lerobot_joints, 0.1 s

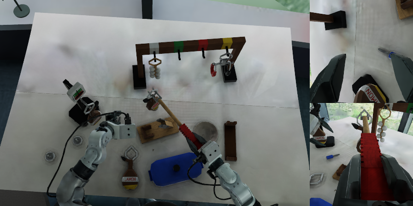R joints -19 -54 -5 -38 67 38 2, 317 -87 222, 74 65 -14, 66 -75 3, 22. L joints -55 60 -34 -5 10 30 -57, 394 167 128, 62 -25 -74, -77 -5 -63, 55. Camera 73 27 1132, 37 1 -93, 6 -100 1
{"right_j1.pos": -19.4, "right_j2.pos": -54.2, "right_j3.pos": -4.8, "right_j4.pos": -38.2, "right_j5.pos": 67.4, "right_j6.pos": 38.2, "right_j7.pos": 1.7, "right_grip.pos": 27, "left_j1.pos": -55.5, "left_j2.pos": 60.5, "left_j3.pos": -33.9, "left_j4.pos": -5.2, "left_j5.pos": 10.2, "left_j6.pos": 30.3, "left_j7.pos": -56.6, "left_grip.pos": 67}

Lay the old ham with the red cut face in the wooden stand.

{"right_j1.pos": -18.6, "right_j2.pos": -53.9, "right_j3.pos": -3.1, "right_j4.pos": -37.4, "right_j5.pos": 65.9, "right_j6.pos": 37.3, "right_j7.pos": 5.7, "right_grip.pos": 0, "left_j1.pos": -51.6, "left_j2.pos": 57.6, "left_j3.pos": -27.3, "left_j4.pos": -1.8, "left_j5.pos": 3.0, "left_j6.pos": 28.4, "left_j7.pos": -53.5, "left_grip.pos": 66}
